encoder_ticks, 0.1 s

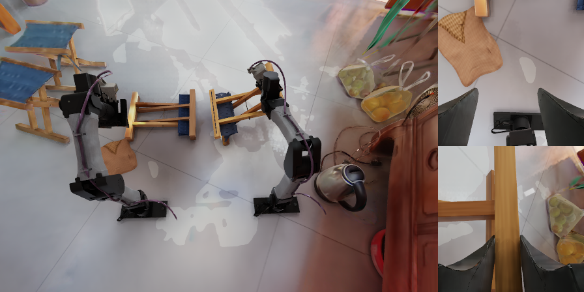R joints 9 97 81 -3 24 -38, 510 -315 271, 91 -26 -31, 2 -72 69, 27. L joints 11 86 110 -86 4 9, 280 357 305, 47 1 -88, 2 -100 0, 67. Camera -182 -21 990, 46 -3 -89, -3 -100 1
2156,3153,2966,2011,2325,1614,27,2176,3029,3299,1069,2099,2150,67

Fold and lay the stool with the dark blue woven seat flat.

2124,3185,2887,2052,2264,1753,16,2176,3029,3299,1069,2099,2150,68
